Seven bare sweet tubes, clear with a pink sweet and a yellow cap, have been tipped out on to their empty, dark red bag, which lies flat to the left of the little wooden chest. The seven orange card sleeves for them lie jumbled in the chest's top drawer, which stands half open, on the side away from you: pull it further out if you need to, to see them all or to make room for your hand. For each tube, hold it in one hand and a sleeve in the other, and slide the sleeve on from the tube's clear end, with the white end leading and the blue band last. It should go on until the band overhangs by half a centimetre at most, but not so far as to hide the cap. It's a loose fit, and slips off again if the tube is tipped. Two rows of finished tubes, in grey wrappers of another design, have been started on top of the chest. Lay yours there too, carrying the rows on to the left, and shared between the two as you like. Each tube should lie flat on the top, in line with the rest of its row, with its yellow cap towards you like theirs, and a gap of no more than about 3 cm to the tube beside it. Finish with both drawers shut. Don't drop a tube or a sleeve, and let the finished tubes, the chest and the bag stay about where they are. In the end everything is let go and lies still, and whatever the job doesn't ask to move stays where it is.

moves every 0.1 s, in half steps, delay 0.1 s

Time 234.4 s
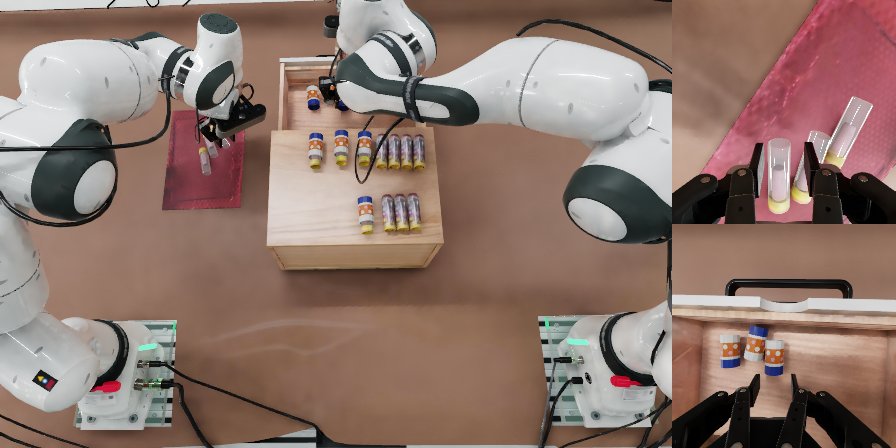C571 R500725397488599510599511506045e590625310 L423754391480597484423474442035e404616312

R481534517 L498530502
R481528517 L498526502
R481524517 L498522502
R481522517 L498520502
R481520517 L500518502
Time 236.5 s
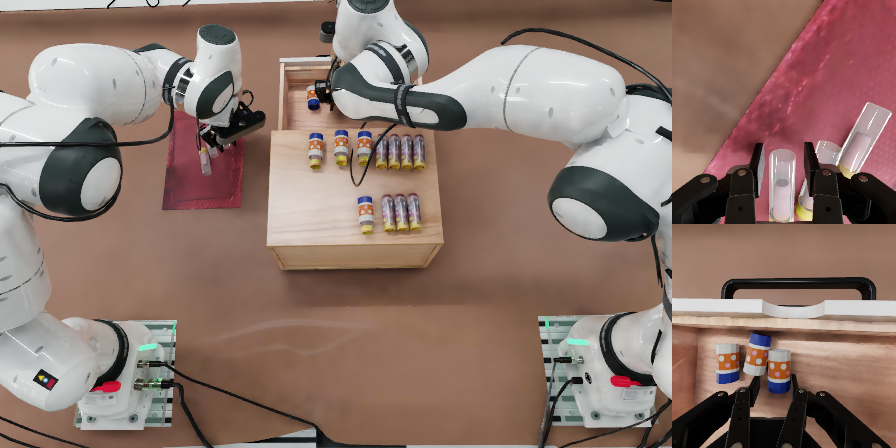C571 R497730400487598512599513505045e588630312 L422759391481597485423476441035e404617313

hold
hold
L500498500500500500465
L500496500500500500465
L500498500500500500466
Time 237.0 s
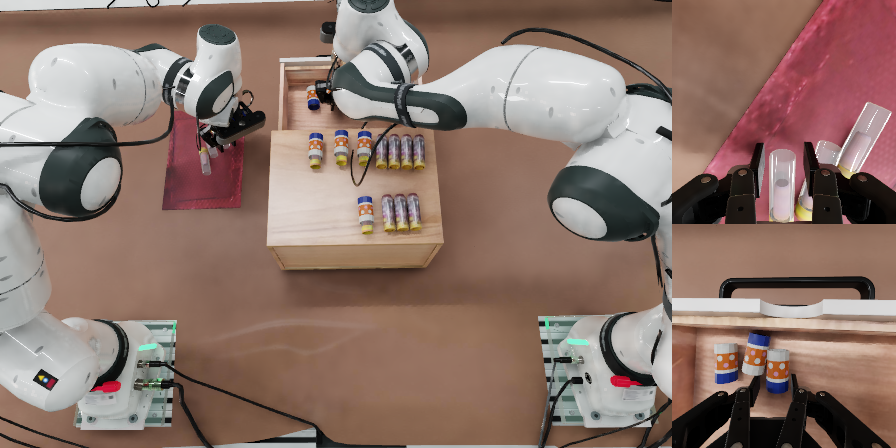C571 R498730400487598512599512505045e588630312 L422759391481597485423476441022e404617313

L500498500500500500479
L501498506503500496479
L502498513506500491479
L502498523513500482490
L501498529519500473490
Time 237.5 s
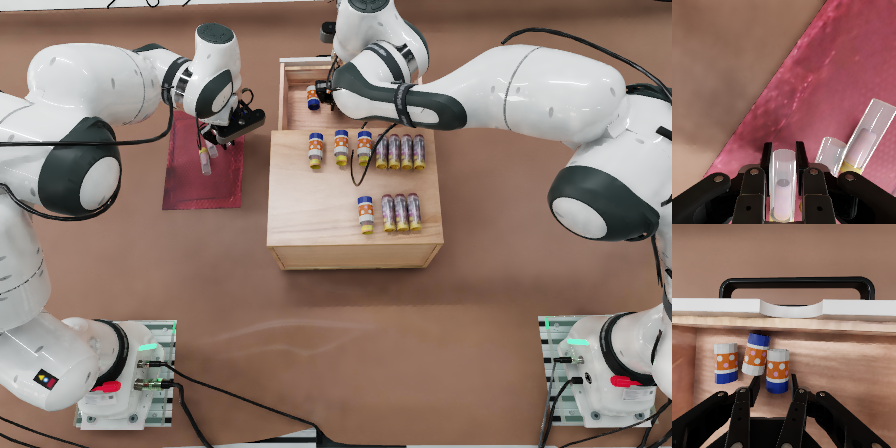C571 R498730400487598512599512505045e588630312 L423759394485598489422481441022e403617314

L496498522519500473490
L494498511517498477490
L496496501511498484490
L501496494508500491490
L504496489
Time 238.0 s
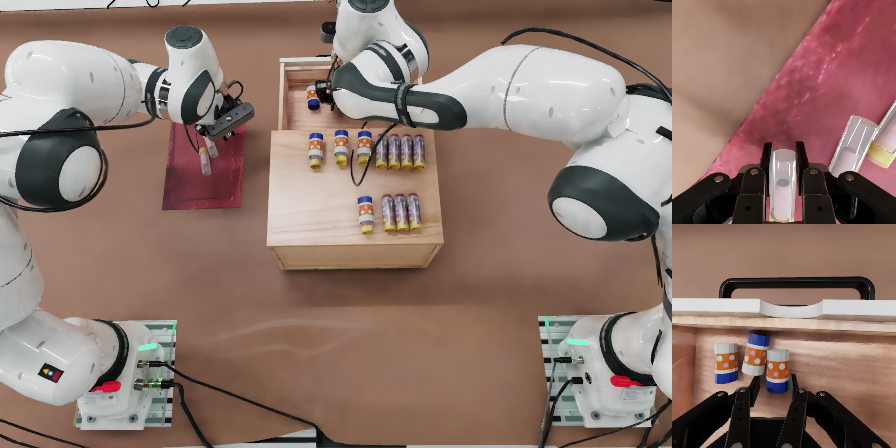C571 R498730400487598512599512505045e588630312 L423758400499600500421499439021e399615314

L505498487
L505500487
L502500488
L500500488498500498514
L500500490498500498514
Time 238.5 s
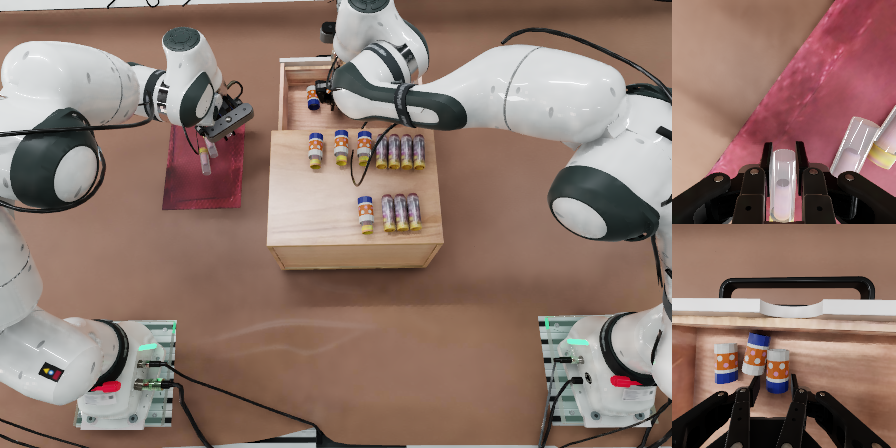C571 R498730400487598512599513505045e588629312 L423758399500600500421500439021e398614313

L496500497500500500514
L493500505500500500509
L485502516
L479506525
L474506532
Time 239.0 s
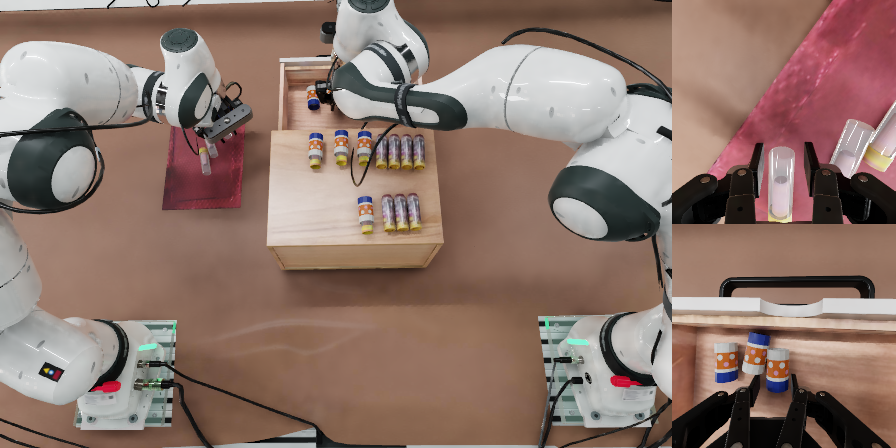C571 R498730400487598512599512505045e588629312 L422758399500600500420500439035e397614313

L475508538
L478510543
L480514543
L481520545
L481524545
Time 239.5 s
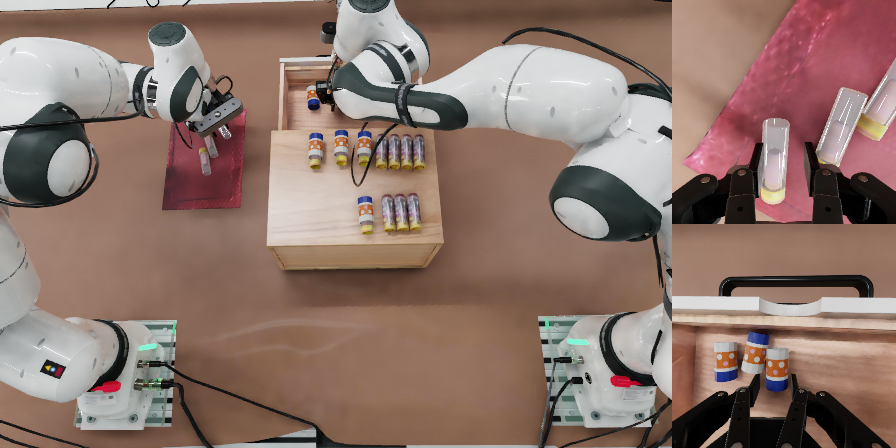C571 R498730399487598511599512505045e588629312 L417757403501600501421501439035e395615315

L482524543
L480524541
L483522536
L486522532
L491520525
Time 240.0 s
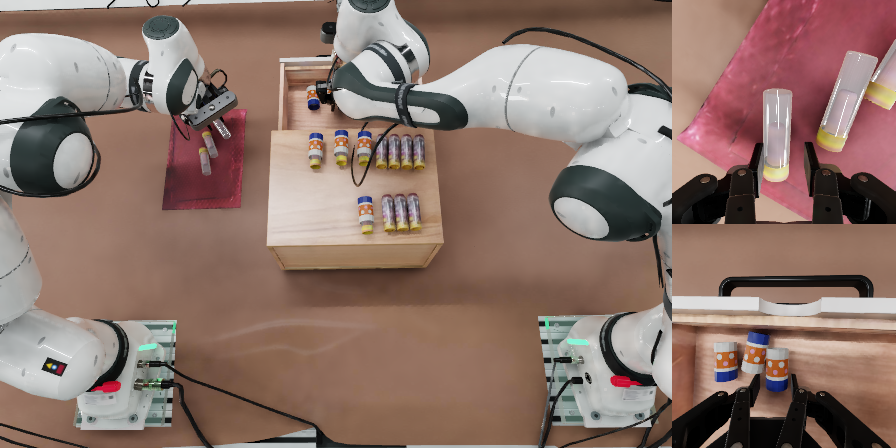C571 R498730399487598511599512505045e588629312 L413758408501600502421502439035e395617317

L496518520
L499518516
L501516514
L501514514
L500510512
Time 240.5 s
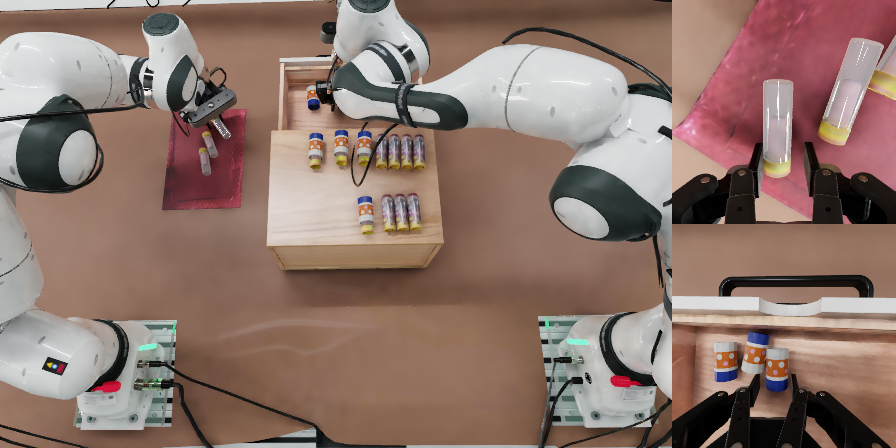C571 R498730399487598511599512505045e588629312 L413760410500600500421500439035e395619319

L499506508
hold
hold
L498494498
L499496496
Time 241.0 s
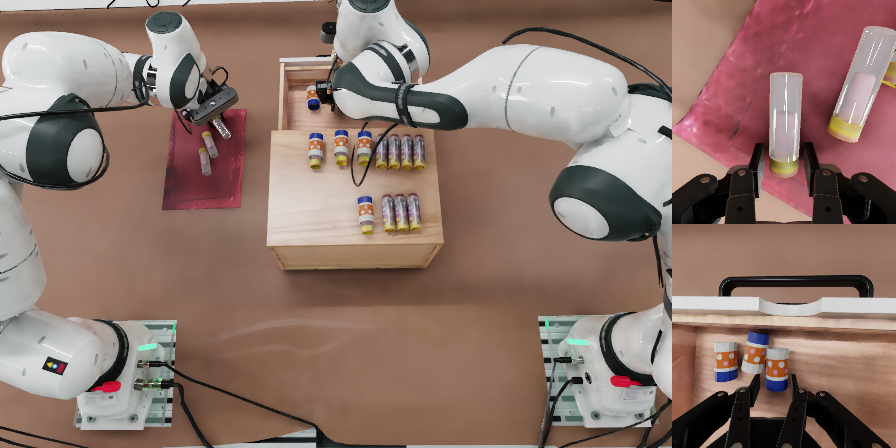C571 R498730399487598511599512505045e588629312 L413761412500600500421500439035e395621321

L499496496
L499496496
L499496496
L499496496
L499496496
L499496496
L499496496
L499496496
L499496496
L499498496
L499500496
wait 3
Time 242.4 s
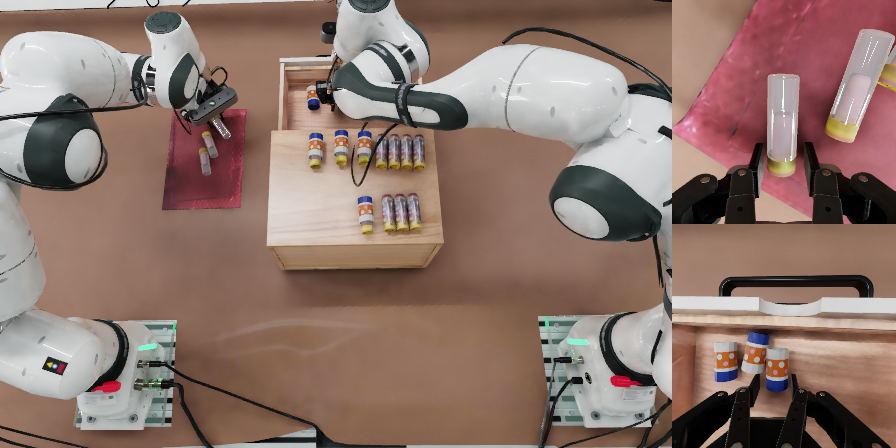C571 R498730399487598512599513505045e588629312 L413761411500600499421500439035e395620320

hold
hold
R500500502500500498460 L500500502500500500465
R500500502500500498460 L500500502500500500465
R500500502500500498460 L500500502500500500466
R500500502500500498469 L502500502500500500478
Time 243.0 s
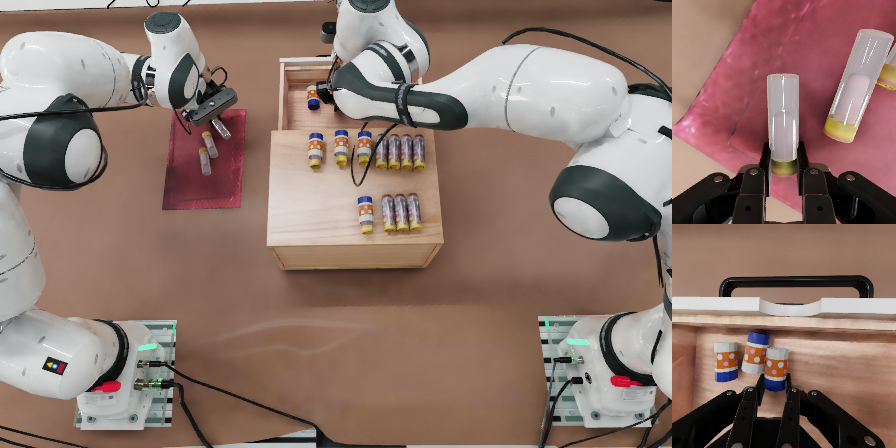C571 R498730399487598512599513505029e588629312 L413761411500600499421500439022e395620320

R500492500500500498470 L502490502500500500479
R502484500500500498470 L502480502500500500479
R505452495500500498470 L502448500
R510424492 L500420500
R517386483500494498490 L507386485499490496490
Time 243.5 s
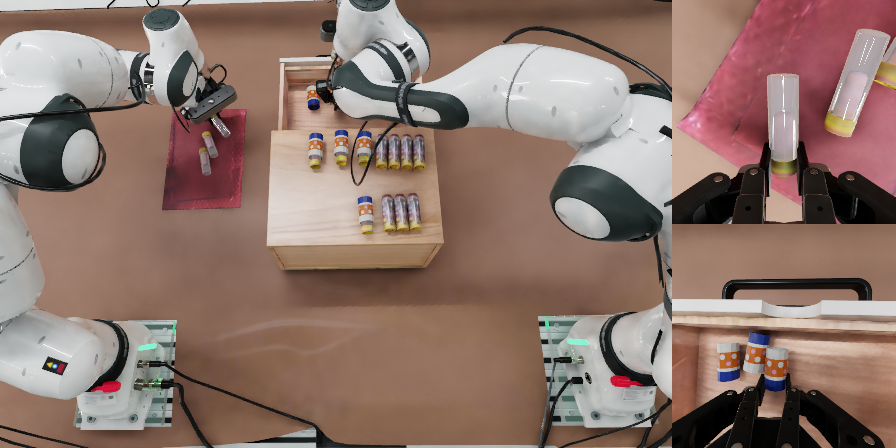C571 R498727400486598512599513505029e589627311 L413756411500600500421500439022e394617317

R520362477500488498490 L512360470497480493490
R523368466507460497490 L531358422487446481490
R522386455511436496490 L546364380479416472490
R522418445519406495490 L556374348468396466490
R526444438526384493490 L559380332461388466490
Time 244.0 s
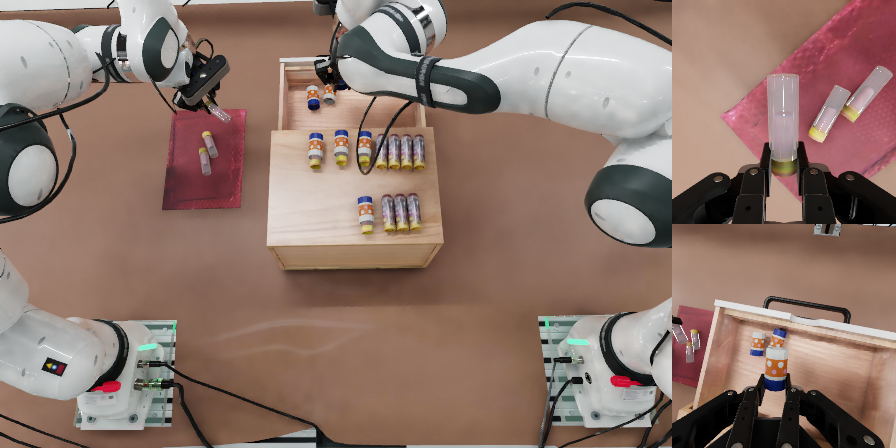C571 R497703395482598512593513534029e595617306 L420731400516598493446503416022e389605302

R526458436532372494490 L558382328453386469490
R526462436538368493490 L560382330446386472490
R528462434542368493490 L563386335437390476490
R529462430546370494490 L566390339433394477490
R529466422551376497490 L575398347428400483490
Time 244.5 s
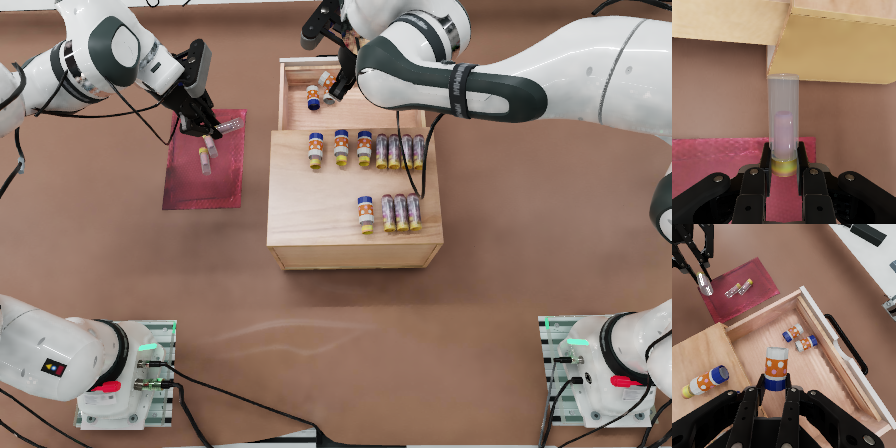C571 R497694384471595513534497594029e605607299 L434708368546586480512471405022e380594279

R530472414555380500490 L582408352426406484490
R533482400558386503490 L594420357421414487490
R533488388558392505490 L603430362418418491490
R535496376559402509490 L614444366416426495490
R537502377559414511490 L621452372415432497490e493502428
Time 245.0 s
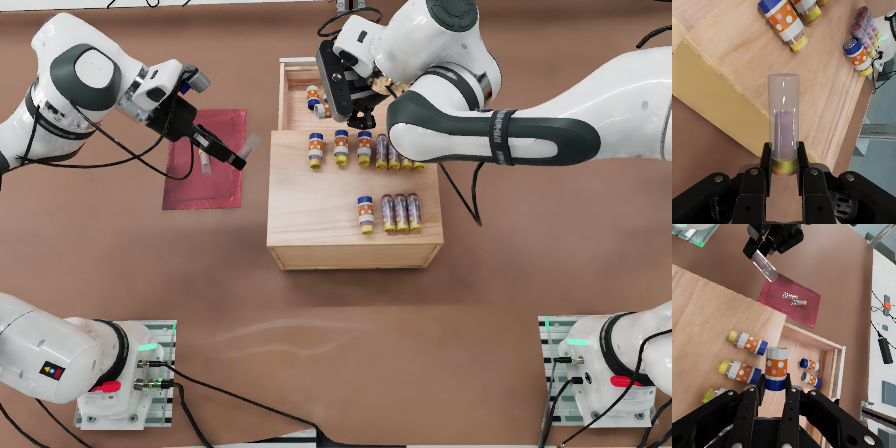C571 R496690368454587518461461583029e615598287 L454692341570566471548427451022e374591261

R539504410543442508490 L583472412439454501490e501502449
R541504422539456507490 L582478418440460503490
R533500431539460509490 L588474419433458502490
R525498440535466508490 L597476426435462500490
R520498445531472506490 L598484431441468501490
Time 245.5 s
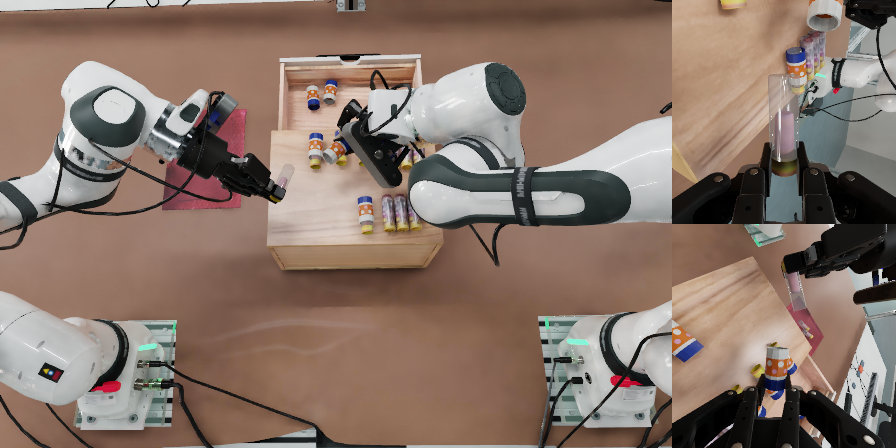C571 R498692352440577522439439550029e621593276 L475685322581548467551414501022e373591253

R518496459520484504490 L583500460460480505490
R515492474513492505490 L571514489476486508490
R512488488506498503490 L555522510488490510490
R513488494 L547526521492494509490
R513488498 L538522523495496507490
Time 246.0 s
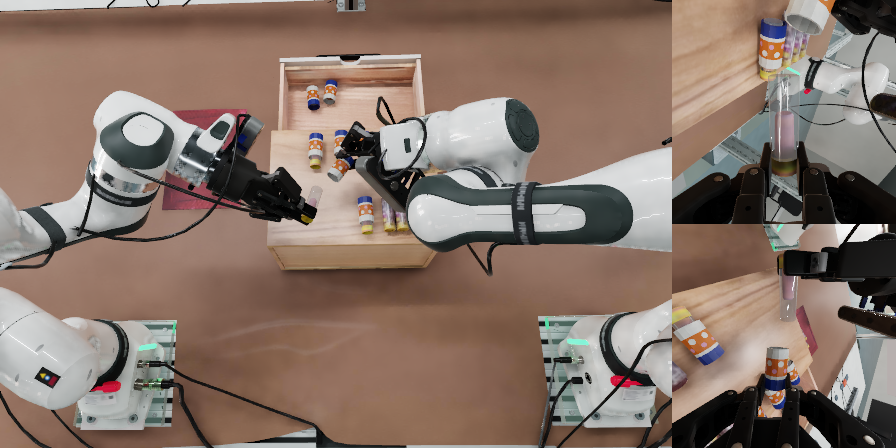C571 R499693347437574523436434539029e622593273 L486685315584542465550415518022e375591254

R513488498 L532518524495496507490
R513488498 L526516523497496508490
R511490496 L521514520497496508490
R509494496 L519512518499496508490
R505498495 L517510515499496508490
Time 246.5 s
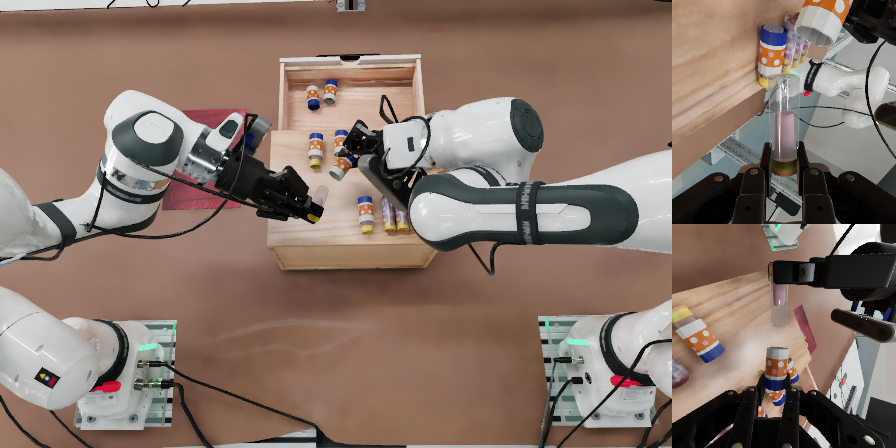C571 R500691347437574524437433540029e622593272 L488686316584541465550415519022e377591257

L517510515499496508490
L516508511497498506490
L510506510
R497502504 L505506507
R497500504 L501504504
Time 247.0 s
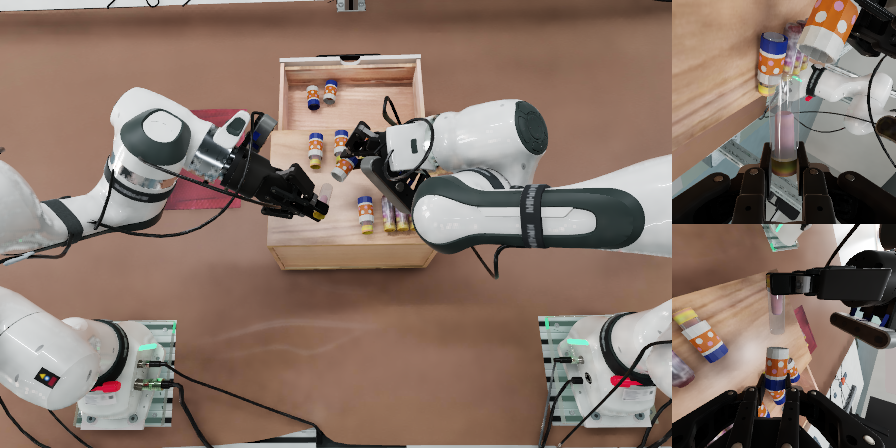C571 R501691346437574524437433540029e623592271 L490687317583543466552417521022e378591258

R498500502
R496500501 L496498499
R496500501 L494498499
R496500501 L494498499
R496500501 L494498499
R496500501 L494498499
R496500501 L494498499
R496500501 L494498497
R496500501 L496498497
R496500501 L497498495
R496500501 L497498495
R496500501 L497498495
R496500501 L497498495
R496502501 L497498495
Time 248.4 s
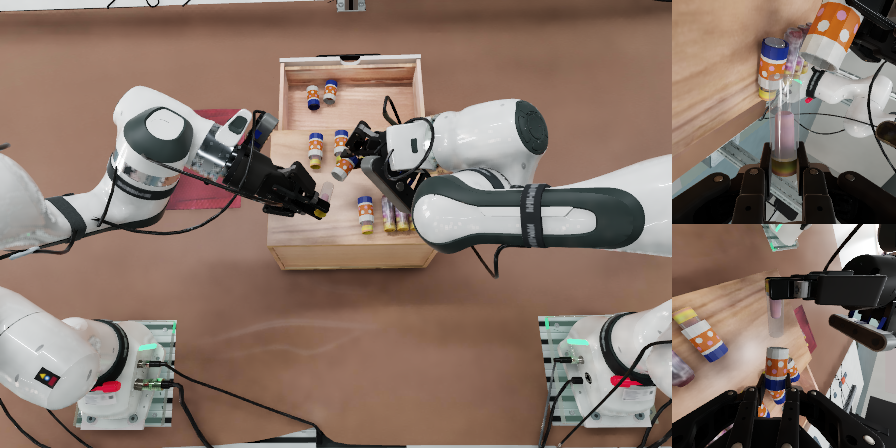C571 R501691346437574524437433540029e623592271 L491687318583543466552417521022e379591259

L497500495
L497502495
R498504502 L496502497
R498504502
R498504502
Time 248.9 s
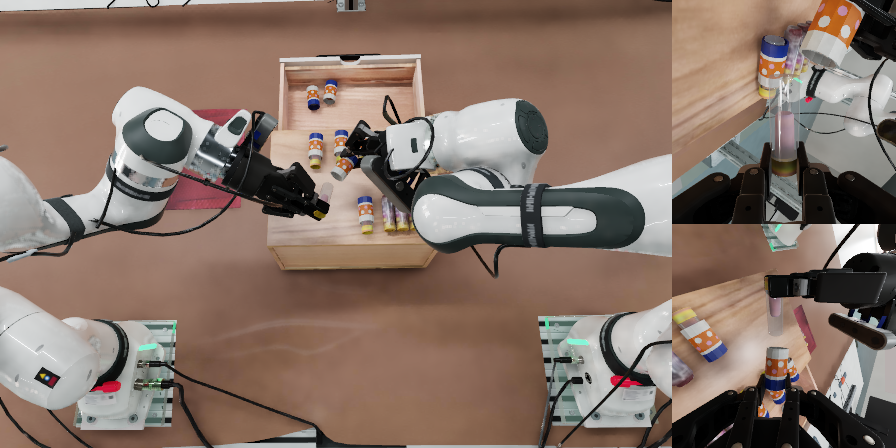C571 R501691346437574524437433540029e623592271 L490687318583544466552417521022e378591258

hold
hold
hold
hold
hold
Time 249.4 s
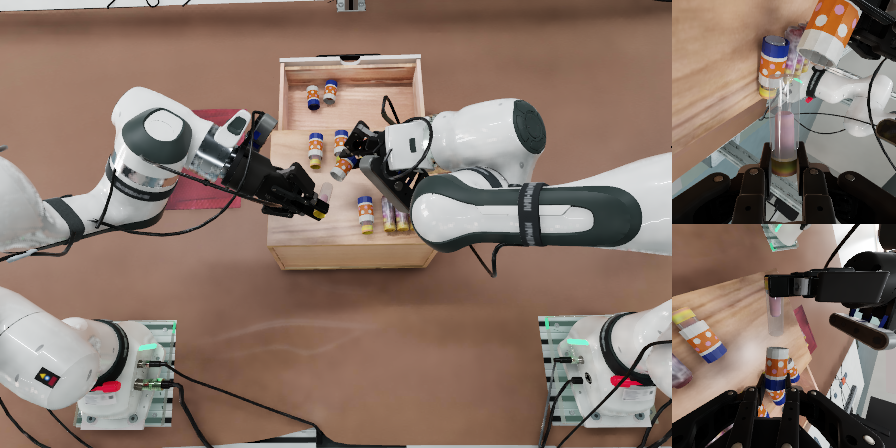C571 R500692347437574524437433540029e623592271 L490687318583544466552417521022e378591258

hold
L501498504498502502490
L504494509495506503490
L508492514493508503490
L512488521493508503490
L518494526494506501490
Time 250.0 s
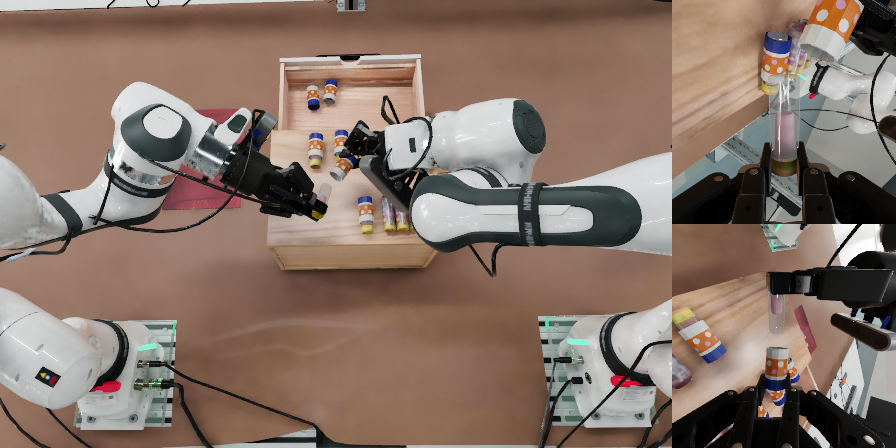C571 R500691347437574524437433540029e623592271 L489686317581545463554418520022e379591259

L521502528494504501490
L523510531494504499490
L522512526
L521512528
L523510529
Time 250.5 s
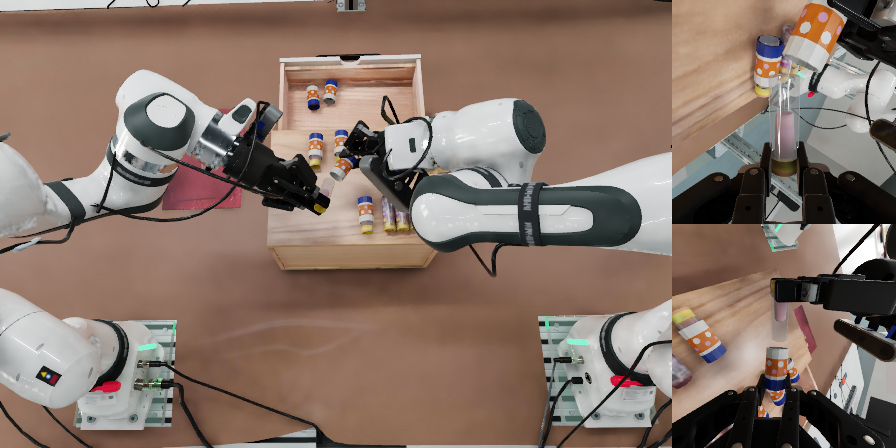C571 R500691347437574524437433540029e623592271 L491685320581545462555419521022e380591261

L523508531
L523508531
L525508531
L523508531
L525506529
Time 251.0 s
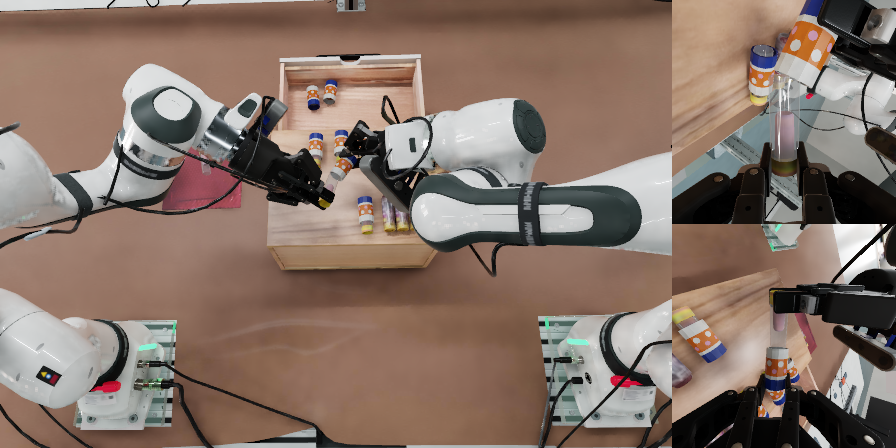C571 R501691347437574524437433540029e623592272 L493685322581544461555419521022e382591265

R499498496 L526504527
R497498493 L528502525
R497498493 L528500523
R497500493 L527500519500502500490
R499500494 L527498517505504497490
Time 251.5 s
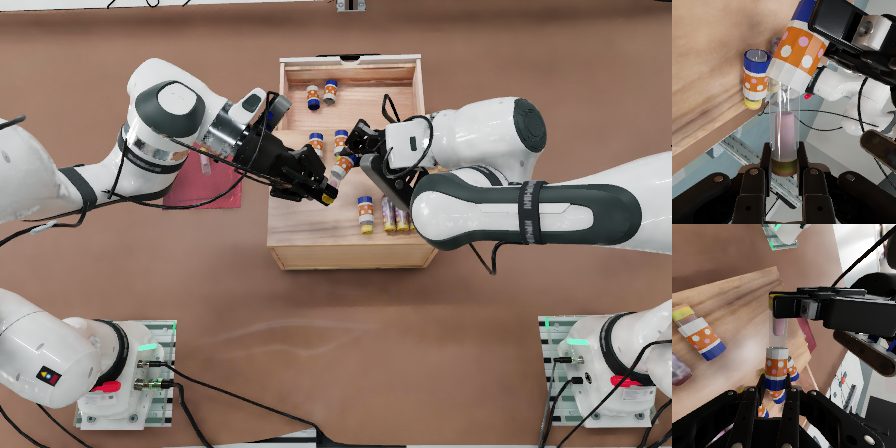C571 R501691347437574524437433540029e623592272 L494684323580544460555419521022e382592266

R499500494 L525500517510512492490
R499500494 L521504516515518486490
R499500494 L519508520519522483490
R499500494 L516508521520524479490
L516510525518524479490
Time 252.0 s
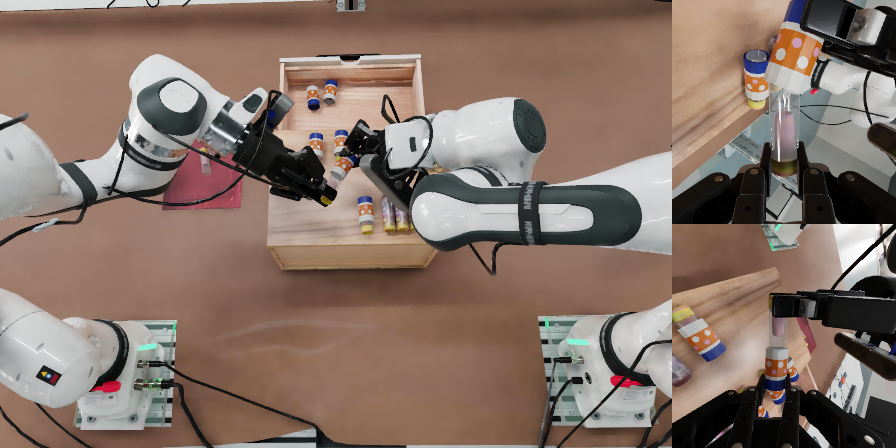C571 R500691347437574524437433540029e623592272 L493685323578545457553416509022e383592268

L515512527518524479490
L515512529518522481490
L513512531518522481490
L513510527513518484490
R504500503 L513510529513518484490
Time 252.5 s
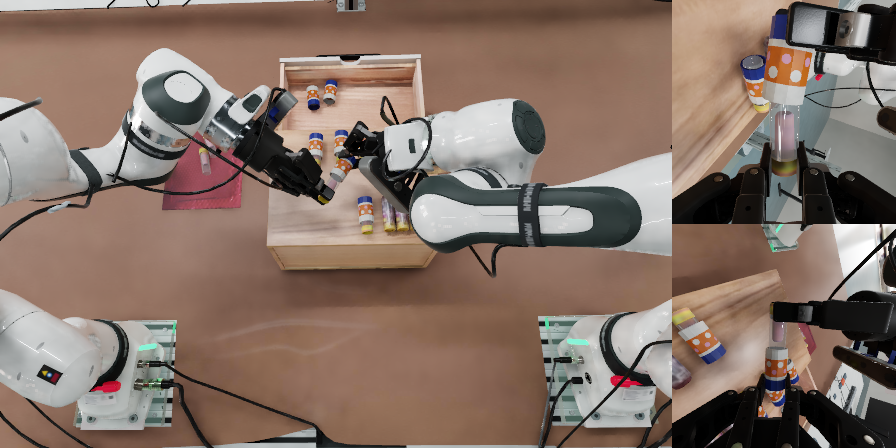C571 R500691346437574524437433539029e623592271 L492687325576543452546412494022e385593273

R504500503 L513512531513518484490
R506500503 L511512530513518484490
R504500503 L514512533511514486490
R504500503 L516512535508512487490
R504500503 L516512533506510489490
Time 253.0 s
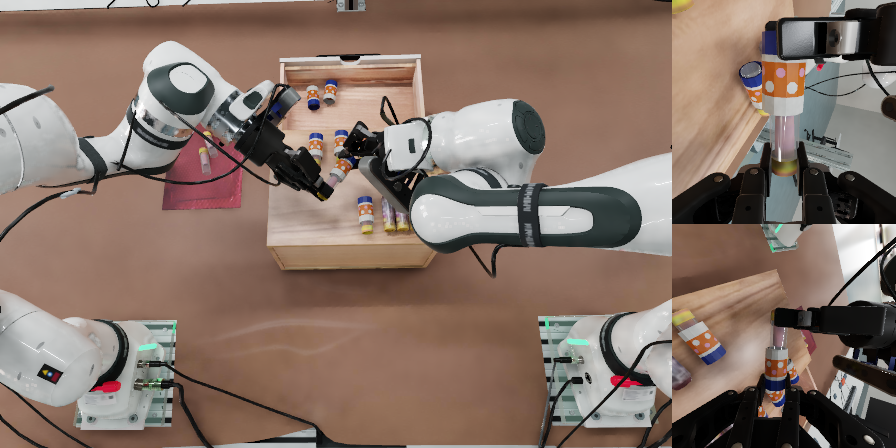C571 R500691346437574524437433540029e623592271 L492688327575543449540410484022e387593277

R504500503 L518512534506508491490
R504500503 L520510534503506492490
R504500503 L520510534501504494490
R504500503 L519510530501504494490
L516508525501504494490
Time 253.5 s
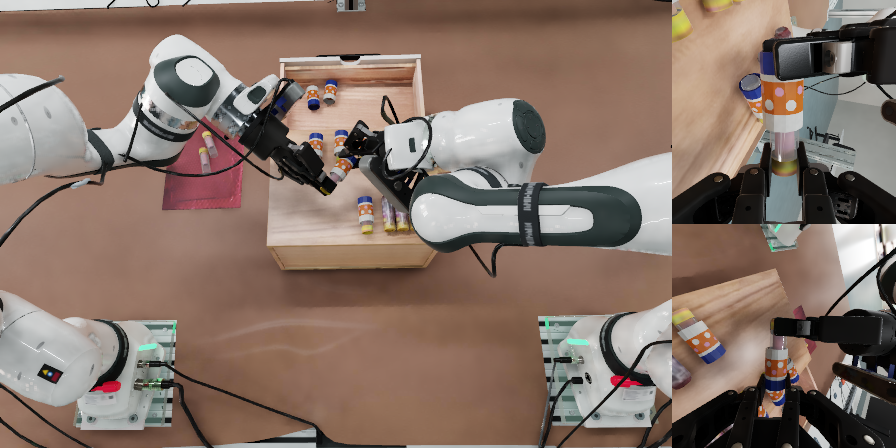C571 R500691347437574524437433540029e623592271 L494688330574542448539410482022e388594280

L514508523501504494490
L513508519501504494490
L511508518501504494490
L511508516501502494490
L511508516501502494490
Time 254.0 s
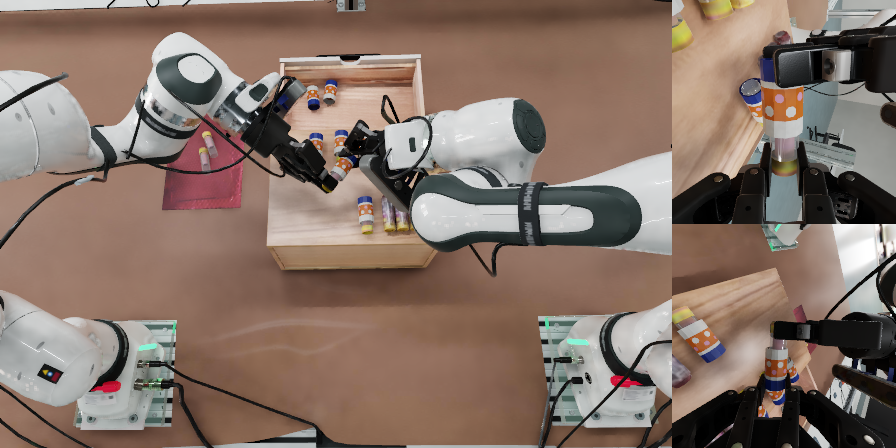C571 R500691347437574524437433540029e623592272 L494689330574542448538410482022e389595282

L511508516
L510508512
L507506507
L504504503
hold
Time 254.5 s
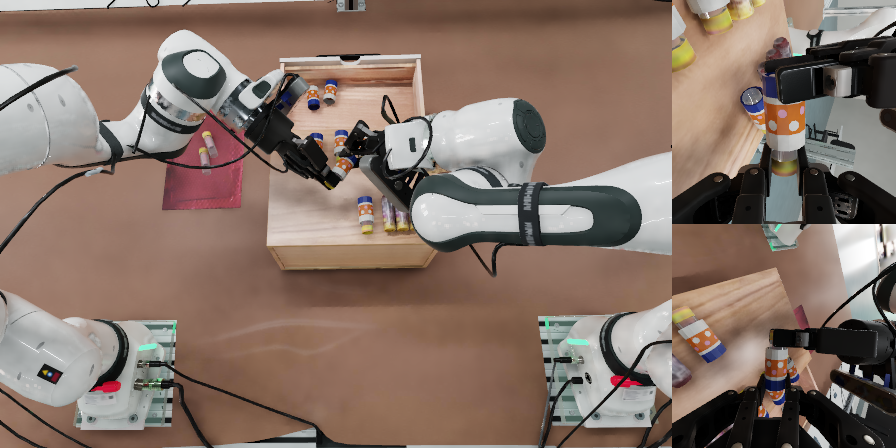C571 R500692347437574524437433540029e623592272 L495690332574541447536409481022e390596284

hold
hold
L500500500500498500514
L500500500500498500514
L489494504500498500514
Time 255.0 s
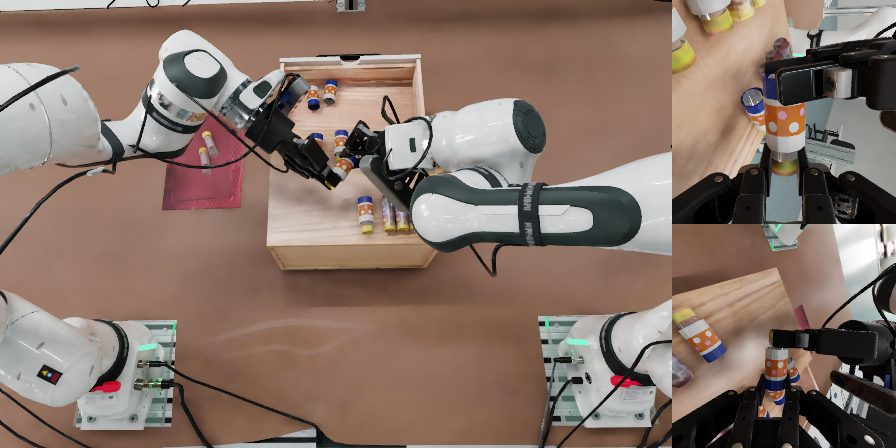C571 R500692347437574524437434540029e623592272 L495690333574541447536409481031e390596285

L480490511500498500509
R499500494501496492490 L453482524506502499500
R498502489501490484490 L428474538514506499500
R500508478499480463490 L393482562539520499500
R501510474497472449490 L370490578561532499500
